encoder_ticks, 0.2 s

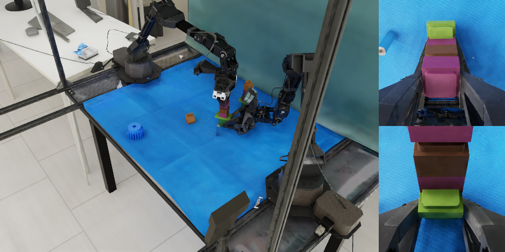R joints -35 27 44 -74 -59 21, 73 -61 18, -44 79 -42, 88 48 -1, 31. L joints 7 34 -25 0 80 159, 67 -47 112, -1 -1 -100, 88 48 -1, 31. Camera -711 -804 891, 48 60 -64, 78 -63 0
1645,2356,2546,1210,1379,2291,31,2133,2440,1765,2044,2959,3858,31

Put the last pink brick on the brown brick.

1644,2356,2543,1213,1380,2293,16,2135,2438,1773,2039,2948,3859,16
